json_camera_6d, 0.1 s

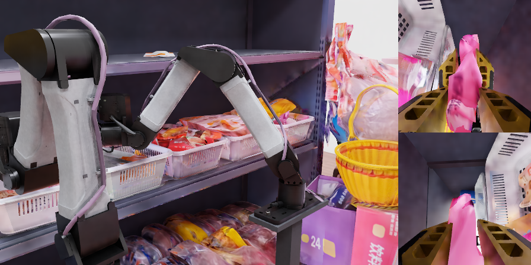R -373 14 928, -99 6 -12, 3 97 23, 29. L -337 26 885, 0 -22 98, -3 -98 -22, 35. Camera 412, 0 -97 -25
{"right": {"position": [-0.373, 0.014, 0.928], "rotation": [-0.132, -0.226, 0.965, 0.026, 0.973, 0.231], "gripper": 0.029}, "left": {"position": [-0.337, 0.026, 0.885], "rotation": [-0.999, 0.032, 0.007, -0.033, -0.975, -0.219], "gripper": 0.035}}

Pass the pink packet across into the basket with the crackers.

{"right": {"position": [-0.373, 0.014, 0.928], "rotation": [-0.133, -0.227, 0.965, 0.024, 0.972, 0.232], "gripper": 0.027}, "left": {"position": [-0.337, 0.026, 0.885], "rotation": [-0.999, 0.033, 0.007, -0.034, -0.975, -0.218], "gripper": 0.029}}
